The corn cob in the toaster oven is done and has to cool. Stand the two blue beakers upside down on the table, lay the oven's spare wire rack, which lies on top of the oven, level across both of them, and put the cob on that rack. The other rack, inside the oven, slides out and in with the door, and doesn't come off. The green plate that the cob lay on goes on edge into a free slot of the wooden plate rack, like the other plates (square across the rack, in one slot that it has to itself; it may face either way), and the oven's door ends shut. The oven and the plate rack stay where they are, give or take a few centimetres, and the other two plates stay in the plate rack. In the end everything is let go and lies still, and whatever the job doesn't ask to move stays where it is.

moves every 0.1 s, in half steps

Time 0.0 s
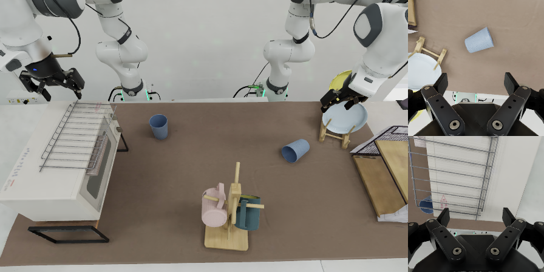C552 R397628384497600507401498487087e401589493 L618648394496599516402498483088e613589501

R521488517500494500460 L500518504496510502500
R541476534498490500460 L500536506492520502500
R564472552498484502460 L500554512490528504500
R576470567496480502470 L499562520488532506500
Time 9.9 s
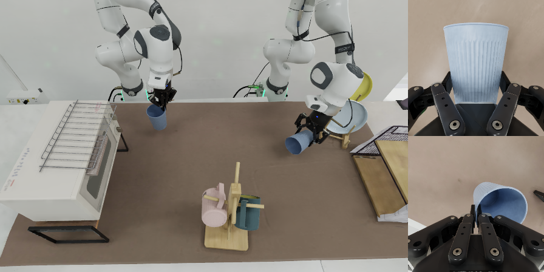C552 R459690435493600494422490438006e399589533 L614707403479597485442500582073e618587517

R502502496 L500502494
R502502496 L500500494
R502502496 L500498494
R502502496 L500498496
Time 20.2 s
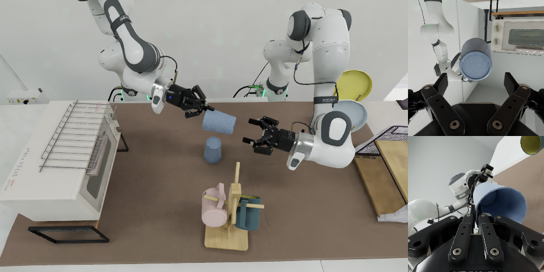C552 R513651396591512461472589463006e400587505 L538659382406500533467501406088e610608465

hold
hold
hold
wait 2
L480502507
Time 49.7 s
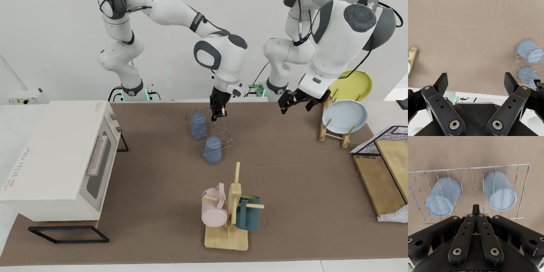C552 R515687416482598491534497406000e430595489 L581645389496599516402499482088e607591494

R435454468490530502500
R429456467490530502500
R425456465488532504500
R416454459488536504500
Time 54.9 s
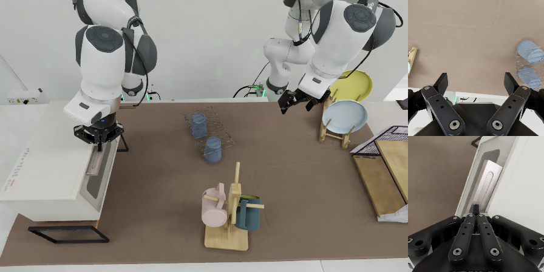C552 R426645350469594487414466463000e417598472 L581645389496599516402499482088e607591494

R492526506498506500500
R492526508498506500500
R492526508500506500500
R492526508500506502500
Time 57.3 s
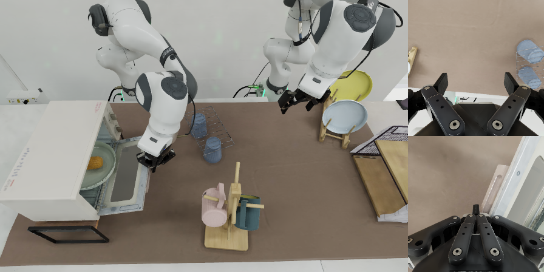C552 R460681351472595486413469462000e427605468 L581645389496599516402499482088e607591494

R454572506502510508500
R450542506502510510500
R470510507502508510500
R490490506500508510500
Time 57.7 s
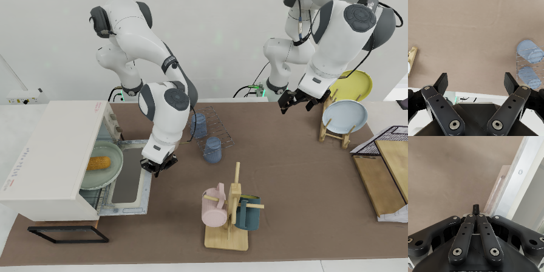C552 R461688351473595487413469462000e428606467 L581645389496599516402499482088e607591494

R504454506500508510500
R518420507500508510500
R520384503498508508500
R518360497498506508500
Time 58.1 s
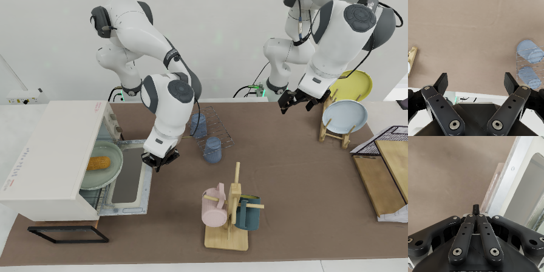C552 R463681352471595488413469463000e429606467 L581645389496599516402499482088e607591494

R510394494498506506500
R504434492498504506500
R502474492500502506500
R500496492500500506500
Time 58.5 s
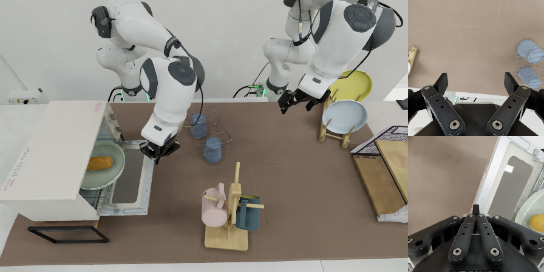C552 R464668352471595488412468465000e429606467 L581645389496599516402499482088e607591494

R500500494500500506500
R498498494500500506500
R498492496
R498490496
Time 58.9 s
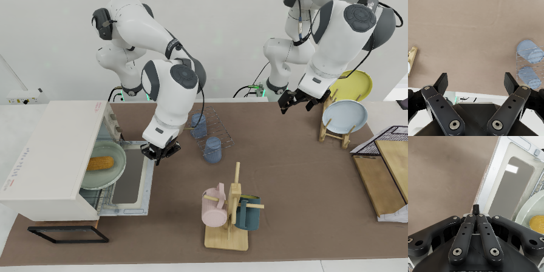C552 R465669352470595488412467465000e430607466 L581645389496599516402499482088e607591494

R496492498
R496496498
R496498500
R496500500
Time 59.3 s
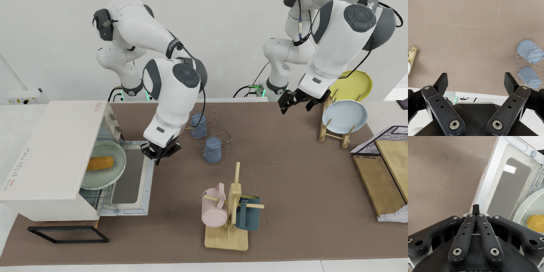C552 R465668351468594488413466465000e431607466 L581645389496599516402499482088e607591494

hold
hold
hold
R488486502506492504540
R480472501510484508540
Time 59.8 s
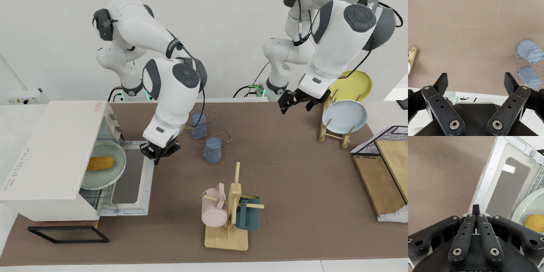C552 R463667352467594488414465463007e431608465 L581645389496599516402499482088e607591494

R470456501516474513540
R464446497519468515540
R460446494523464515540
R456450490525462517535
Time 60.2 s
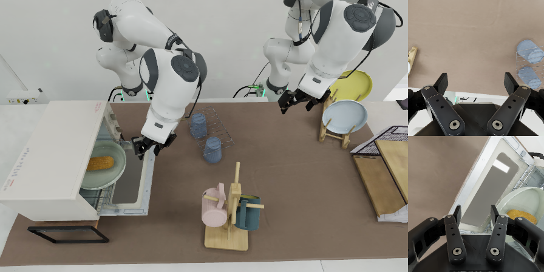C552 R458659353461592492424463446058e431609464 L581645389496599516402499482088e607591494

R454458486525462517522
R456464486525462517509
R458470486525462517500
R456474488525460517500
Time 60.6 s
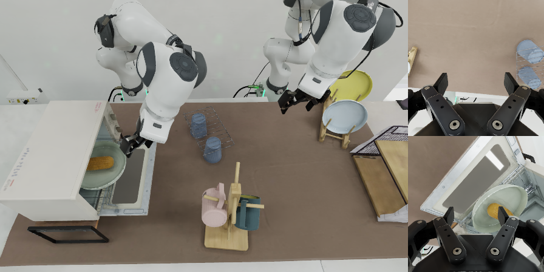C552 R450653353453588496441465427074e432612461 L581645389496599516402499482088e607591494

R456480488525460515500
R454484490525460515500
R454490494527460515500
R452496496527460517500
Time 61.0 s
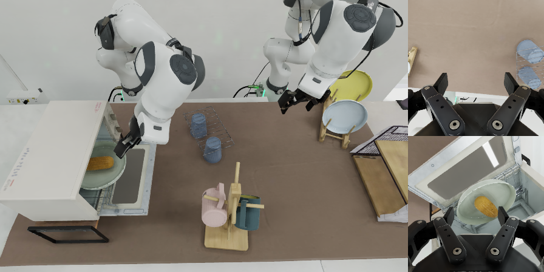C552 R444649352445584496461470413074e432614459 L581645389496599516402499482088e607591494

R452504498527460517500
R452512500527460517500
R452520502527460517500
R450524504527458515500
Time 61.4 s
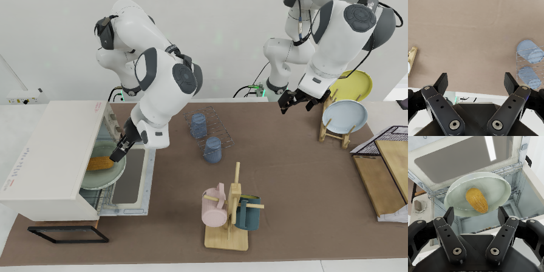C552 R437650350437577496482480404074e432613460 L581645389496599516402499482088e607591494

R452528508526460513500
R455528514524462511500
R461524517520468509500
R469522519518472505500
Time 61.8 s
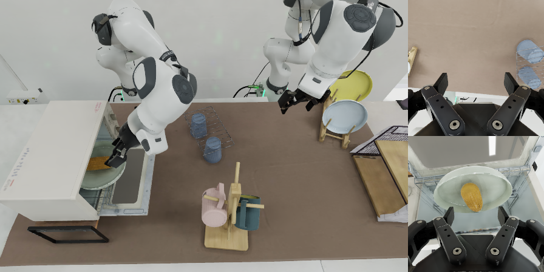C552 R431653349431573494499491400074e430610462 L581645389496599516402499482088e607591494

R477520519514478503500
R481520517512480502500
R481520515510482502500
R483520513508482502500
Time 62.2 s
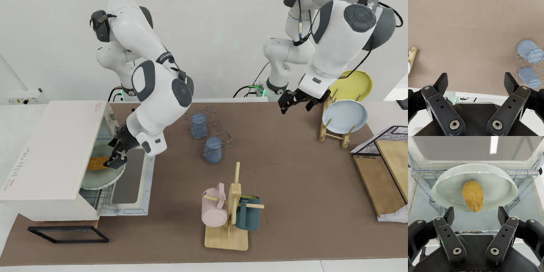C552 R428656350429570493506497400074e429608464 L581645389496599516402499482088e607591494

R483520513508482500500
R487516514506484498500
R491510514504488498500
R493506514502492496500
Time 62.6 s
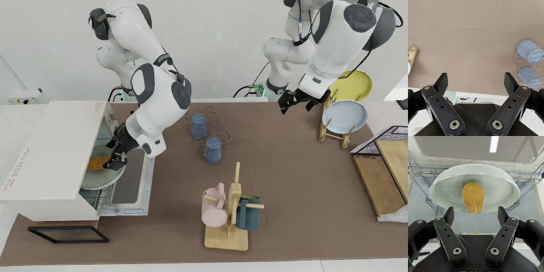C552 R426657350428569492511500401074e428607465 L581645389496599516402499482088e607591494

R497504514502494496500
R498504512500494496500
R498504512500494496500
R498506512500496496500
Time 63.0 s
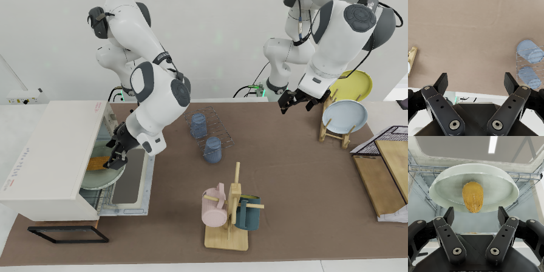C552 R427657350429570491513500401074e427606466 L581645389496599516402499482088e607591494

R496508512
R496510510
R496512504
R498510500
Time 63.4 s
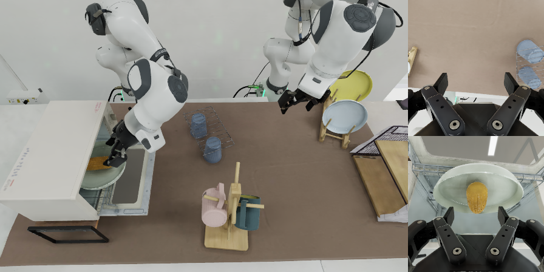C552 R426657352430571490514500401074e425603468 L581645389496599516402499482088e607591494

R500506498
R502502496
R502498496
R502498496
R502498496
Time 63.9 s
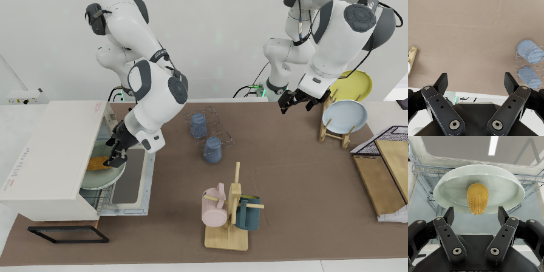C552 R426658352430571490514500401074e425603468 L581645389496599516402499482088e607591494

R502498496
R502498496
R502498496
R502498496
R502498496
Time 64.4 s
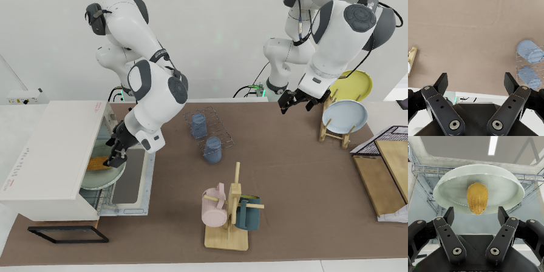C552 R426658352430571490514500401074e425603468 L581645389496599516402499482088e607591494

R502500496
R502500496
hold
hold
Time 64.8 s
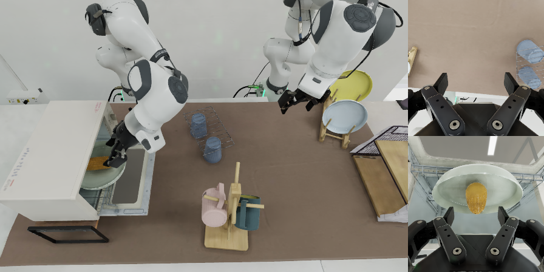C552 R426657351430571490514499401074e425604468 L581645389496599516402499482088e607591494

hold
hold
hold
R498498504
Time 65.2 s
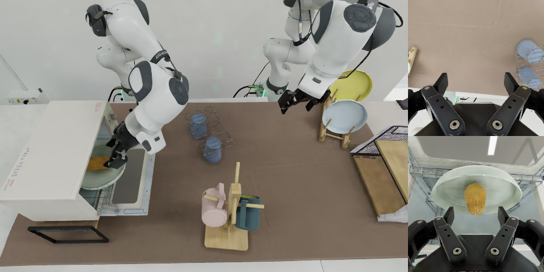C552 R426658351430571490514499401074e426604467 L581645389496599516402499482088e607591494

R498498504
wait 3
R486514499
R470528499
R456542496
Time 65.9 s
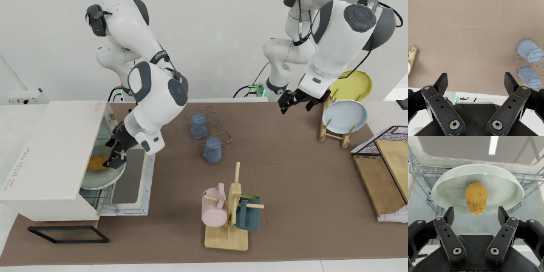C552 R426658351430570491513500401074e425604467 L581645389496599516402499482088e607591494

R446554494
R450552496
R458544498
R468534503
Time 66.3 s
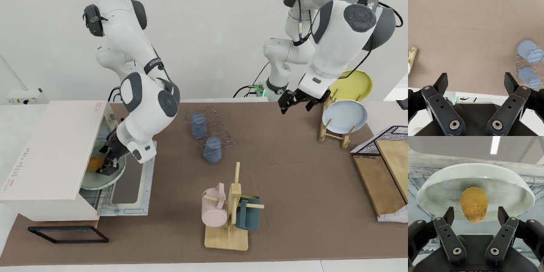C552 R419665349429570492513501401074e424604466 L581645389496599516402499482088e607591494

R476528505
R482518507
R488512508
R492506508496498498460
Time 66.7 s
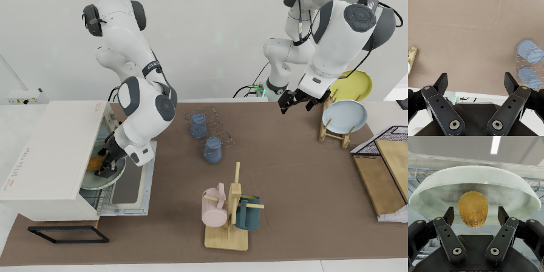C552 R416668349429570492513502401073e423604466 L581645389496599516402499482088e607591494

R494504508496498498460
R494504508496498498460
R494504508496498498460
R494504510498498498460
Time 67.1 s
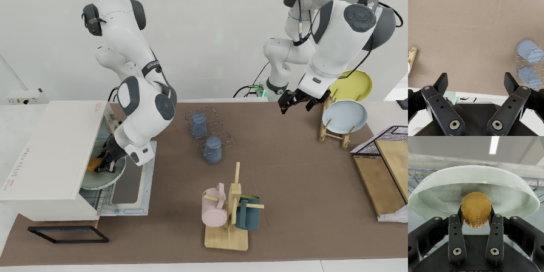C552 R416668349429570491513500401041e423604466 L581645389496599516402499482088e607591494

R492504512500498498460
R494504510500498500460
R496504506500500500460
R500504502
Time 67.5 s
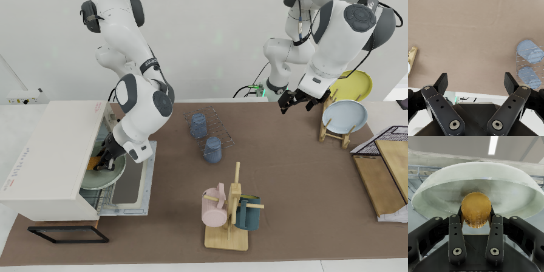C552 R415668350430571490514500401041e421602468 L581645389496599516402499482088e607591494

R502504500
R502504498
R502504498
R514488499
R526472499
R544446500
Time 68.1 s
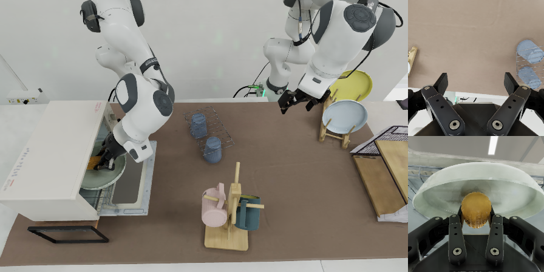C552 R416668350430571490514500401041e421602469 L581645389496599516402499482088e607591494

R560420498
R552430498
R538452495
R520478493
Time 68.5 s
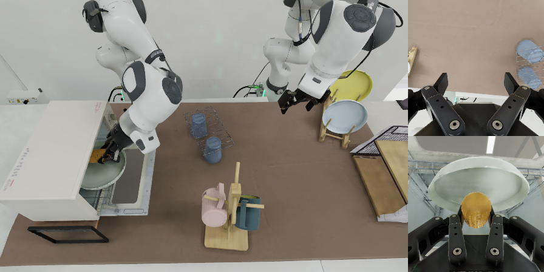C552 R422658351430570488514497401041e423602469 L581645389496599516402499482088e607591494

R510492490506500500490
R508496490508500500490
R508494488
R510492488
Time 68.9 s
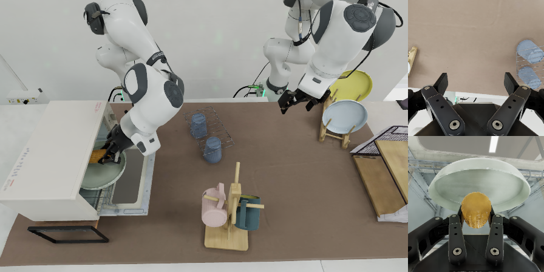C552 R422659351429569491514501401041e424603468 L581645389496599516402499482088e607591494

R510490490
R506490496
R502492500
R498496502
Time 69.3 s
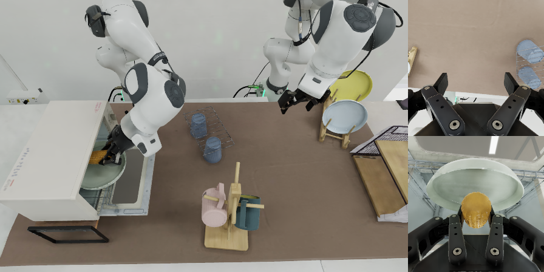C552 R423658350429570491514501401041e425605466 L581645389496599516402499482088e607591494

R498498504
R498500504
R500500504
R500500504
R500500504
R498500504
R498500504
R498500504
R498500504
R498500504
R498500504
R498500504
R498500504
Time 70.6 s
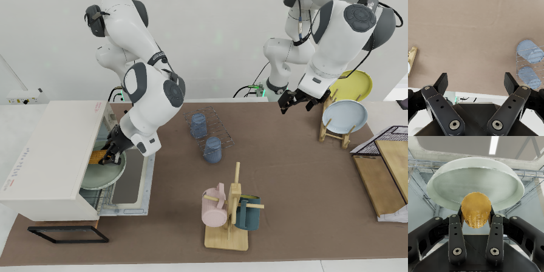C552 R423658350430571491513501401040e425604466 L581645389496599516402499482088e607591494

hold
hold
hold
hold
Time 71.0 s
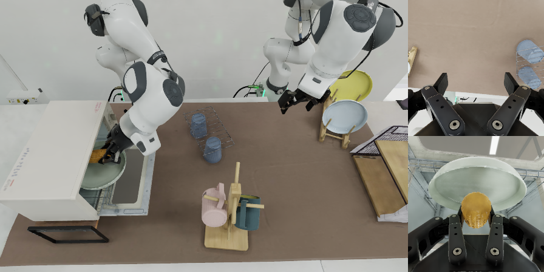C552 R423658351430571491513501401040e425604467 L581645389496599516402499482088e607591494

hold
R502502496
R530496497
R558492498
R584488501
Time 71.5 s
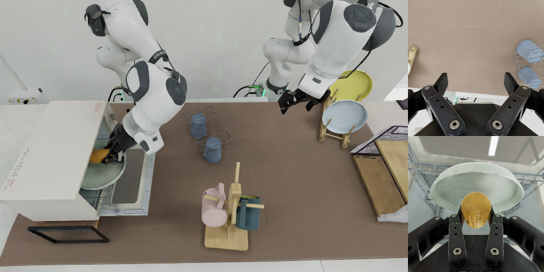C552 R425658351430571490515501401040e425604467 L581645389496599516402499482088e607591494

R600482502
R606484500
R580494493
R576498505498504502490
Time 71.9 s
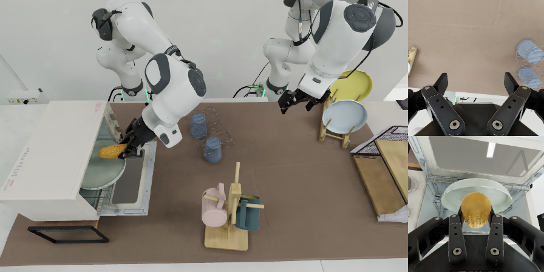C552 R438654353430571489517501401040e430607466 L581645389496599516402499482088e607591494

R575498517
R583494535498502500490
R569492531
R567494541498502500490
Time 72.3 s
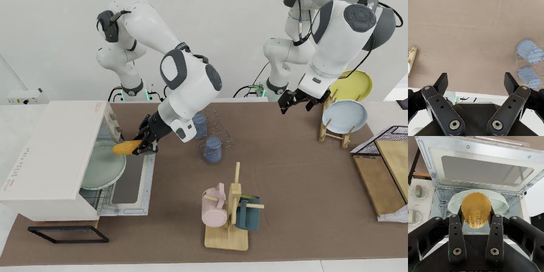C552 R450654357431571487519500402040e433608467 L581645389496599516402499482088e607591494

R562496550500500500490
R566496563500500500490
R552496554
R552500562498500502490
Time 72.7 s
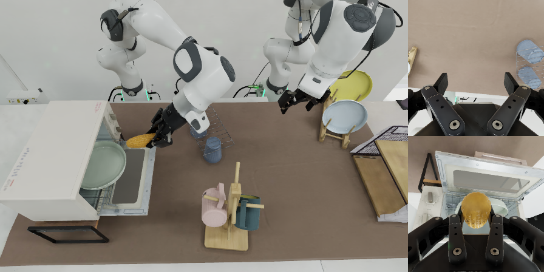C552 R458654363431571485521501402040e436607469 L581645389496599516402499482088e607591494

R552506566500500502490
R555512576500498502490
R544510564
R544514566500500502490
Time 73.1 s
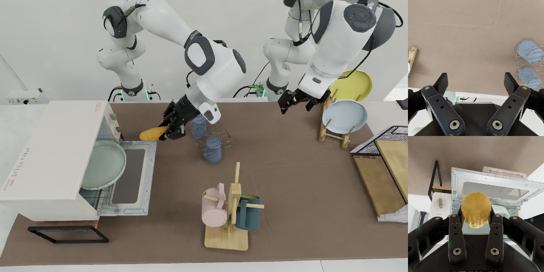C552 R468655372432571483525501403040e437605473 L581645389496599516402499482088e607591494

R545516568500500500490
R551522574500500500490
R540518562
R542520562498500502490
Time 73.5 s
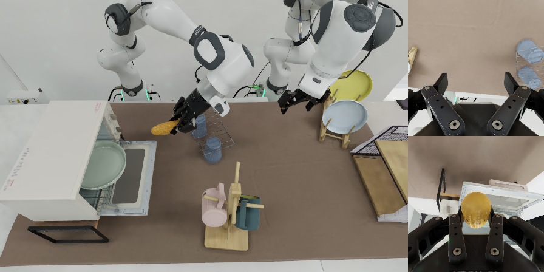C552 R476657381432571481528501404040e438604477 L581645389496599516402499482088e607591494

R544524564498500502490
R551530570500498502490
R540524558
R540528558500500502490
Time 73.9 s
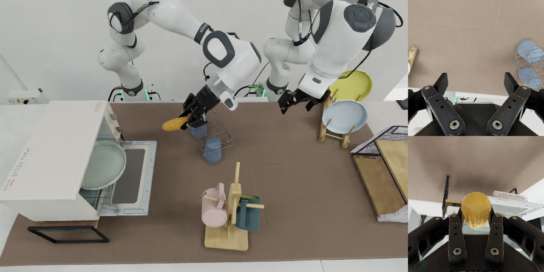C552 R484662389433571478531501405040e439603479 L581645389496599516402499482088e607591494

R540532560498500500490
R548538566498500500490
R538530553
R540534552498500500490
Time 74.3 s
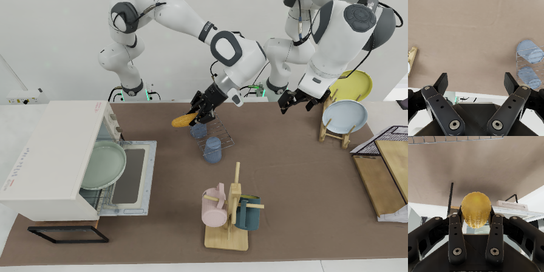C552 R491666397433571477533501406040e441603482 L581645389496599516402499482088e607591494

R542538552498498500490
R550548556
R542540544
R544546544498500500490
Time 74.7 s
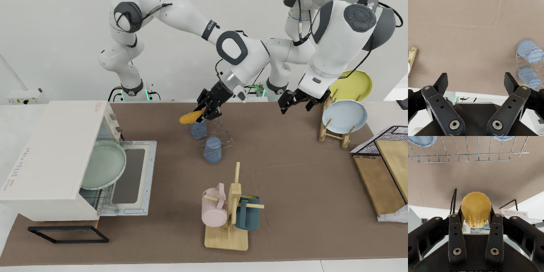C552 R497671405434571475536500407040e443604484 L581645389496599516402499482088e607591494

R550554542500498500490
R556564546
R547554538
R549560538498500500490
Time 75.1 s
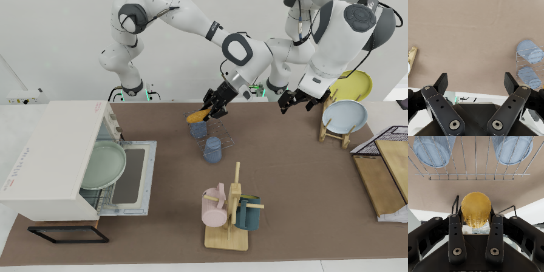C552 R503678413435571473539501408040e445605485 L581645389496599516402499482088e607591494

R551564538
R551564538498500500490
R543574534
R537580525
